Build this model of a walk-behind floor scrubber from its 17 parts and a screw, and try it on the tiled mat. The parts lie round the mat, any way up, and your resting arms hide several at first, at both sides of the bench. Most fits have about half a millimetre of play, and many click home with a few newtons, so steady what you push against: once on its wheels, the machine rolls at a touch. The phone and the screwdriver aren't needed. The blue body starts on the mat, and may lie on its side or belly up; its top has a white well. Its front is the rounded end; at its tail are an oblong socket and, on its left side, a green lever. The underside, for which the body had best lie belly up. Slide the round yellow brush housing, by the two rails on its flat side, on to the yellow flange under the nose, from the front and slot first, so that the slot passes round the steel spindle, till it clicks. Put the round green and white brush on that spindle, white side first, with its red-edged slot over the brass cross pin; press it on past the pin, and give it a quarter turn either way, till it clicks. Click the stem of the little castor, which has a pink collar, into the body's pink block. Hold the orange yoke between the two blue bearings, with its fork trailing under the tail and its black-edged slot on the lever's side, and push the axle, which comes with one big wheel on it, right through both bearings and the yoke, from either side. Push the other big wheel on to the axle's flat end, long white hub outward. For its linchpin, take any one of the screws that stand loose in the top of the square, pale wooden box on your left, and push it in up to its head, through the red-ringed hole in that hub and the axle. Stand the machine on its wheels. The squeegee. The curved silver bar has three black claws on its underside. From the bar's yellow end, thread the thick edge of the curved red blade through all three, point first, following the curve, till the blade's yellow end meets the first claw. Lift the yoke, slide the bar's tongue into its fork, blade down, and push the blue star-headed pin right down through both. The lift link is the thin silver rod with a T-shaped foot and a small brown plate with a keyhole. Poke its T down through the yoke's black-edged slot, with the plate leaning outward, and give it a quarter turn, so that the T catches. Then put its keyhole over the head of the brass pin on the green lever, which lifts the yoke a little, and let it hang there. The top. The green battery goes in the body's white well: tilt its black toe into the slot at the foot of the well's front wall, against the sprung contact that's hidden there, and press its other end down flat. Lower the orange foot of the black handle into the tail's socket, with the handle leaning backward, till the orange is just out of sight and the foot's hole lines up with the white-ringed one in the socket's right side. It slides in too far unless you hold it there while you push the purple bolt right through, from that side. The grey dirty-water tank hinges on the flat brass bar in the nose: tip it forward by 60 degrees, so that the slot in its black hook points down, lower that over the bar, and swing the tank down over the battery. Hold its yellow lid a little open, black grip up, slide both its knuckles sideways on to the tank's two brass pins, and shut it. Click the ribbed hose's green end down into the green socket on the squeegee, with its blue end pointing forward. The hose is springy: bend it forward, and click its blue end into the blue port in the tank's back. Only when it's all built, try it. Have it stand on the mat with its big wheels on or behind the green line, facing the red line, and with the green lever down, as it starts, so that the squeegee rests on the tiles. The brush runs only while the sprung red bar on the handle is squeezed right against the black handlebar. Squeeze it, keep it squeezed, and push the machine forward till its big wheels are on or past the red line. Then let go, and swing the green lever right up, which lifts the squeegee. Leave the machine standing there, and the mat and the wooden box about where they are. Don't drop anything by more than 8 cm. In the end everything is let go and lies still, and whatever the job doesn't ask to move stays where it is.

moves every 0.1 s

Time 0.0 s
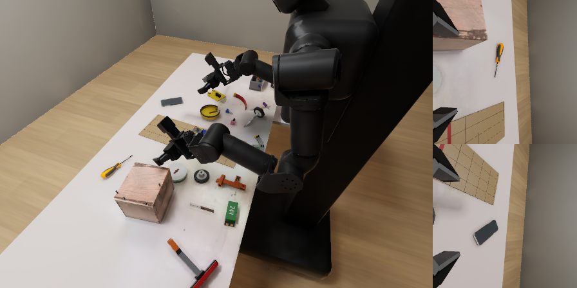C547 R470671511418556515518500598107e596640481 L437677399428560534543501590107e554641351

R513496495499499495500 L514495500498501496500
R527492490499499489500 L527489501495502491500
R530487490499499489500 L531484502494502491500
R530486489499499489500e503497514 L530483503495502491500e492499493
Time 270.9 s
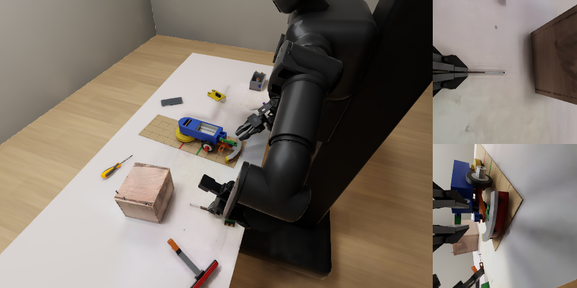C547 R523693438421552467537497407030e593619525 L490712352453587515531501595003e523591299

L500488500
L499474500
L499464500
L499476500
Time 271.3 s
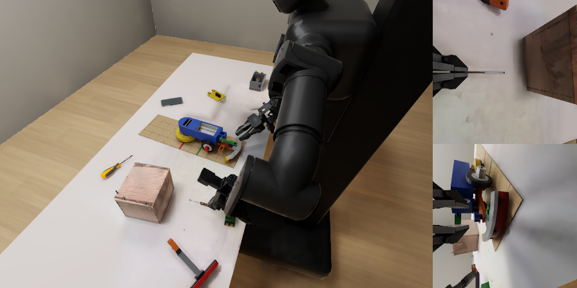C547 R523693438421552467537497407030e593619525 L490702352453587515531501595003e523584297

L500492501
hold
hold
hold
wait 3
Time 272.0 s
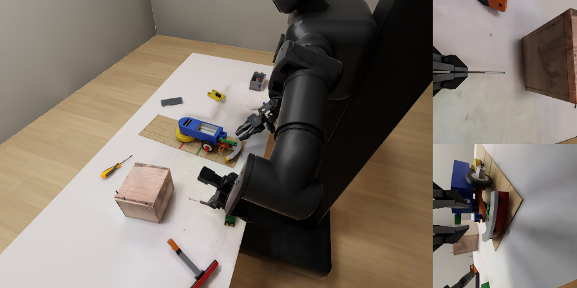C547 R523693438421552467537497407030e593619525 L490701352453587515531501595003e523583297

R497500502494504495540 L498498505499507505498
R495501505489508490540 L497497511498514509498
R492499507489509489540 L499498512497515510498
R493499506489509489532 L500498512497515510498
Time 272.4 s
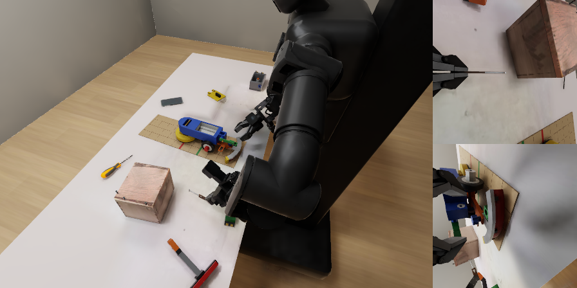C547 R521694440426559467525479405077e593618526 L488699357445581522548509587003e523584297

R492498506488510489520 L500497513497515510498
R492499506488510488510 L500497512497515510498
R492499506488509489500 L500498512497516510498
R492498507488509490500 L500498512497515510498
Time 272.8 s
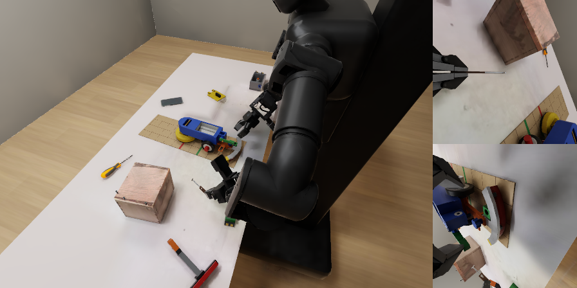C547 R519694442433566466506459409092e593617527 L488697362439572532565522573003e523587298

R492499507489509489500 L499497512497515510498
R491498506489509489500 L499497512497515510498
R491498506488509489500 L498497512497514511498
R491498507488509489500 L499497513496514512498
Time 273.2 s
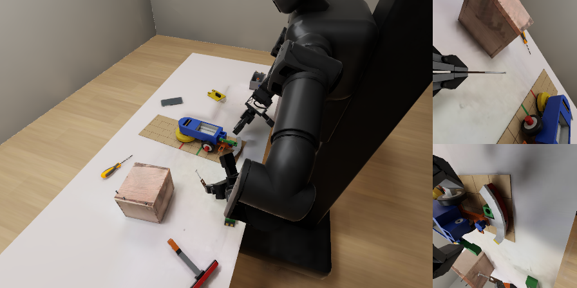C547 R517694445440571462485444418092e592615529 L487695368436564543574537556003e523588298

R491498508489509489500 L499497512496514512498
R491498507489509489500 L499496512496514512498
R491498506488509490500 L499496512495513512498
R490499507488509489500 L499496513496513512498
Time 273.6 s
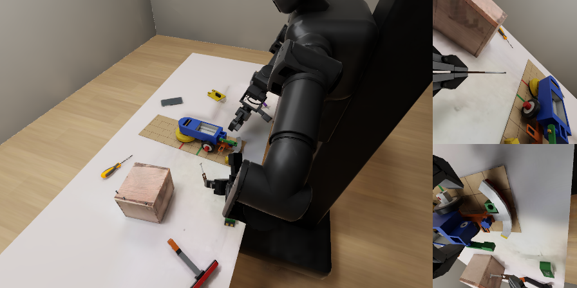C547 R514694447448573457464435433092e591613530 L486693373435555552575554537003e522590299

R491500509489509489500 L499496513496514512498
R490499509490510490500 L499497512496514512498
R492500508489509489500 L499496512496513512498
R491500507488509488500 L499496512496512513498
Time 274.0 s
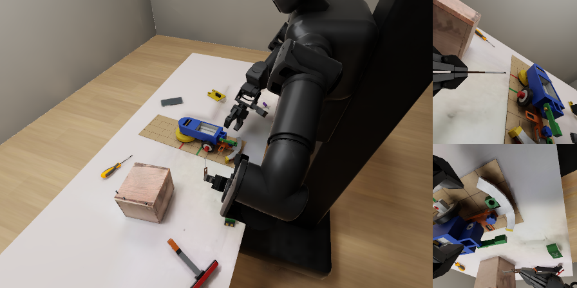C547 R512694449455574450444433451092e590613531 L486691378437546563569570519003e521592300

R490500510489510489500 L500496512496512514498
R490499508489509489500 L500496512496512514498
R492500508489509489500 L500496512496512513498
R490500508489510489500 L500496512496512513498
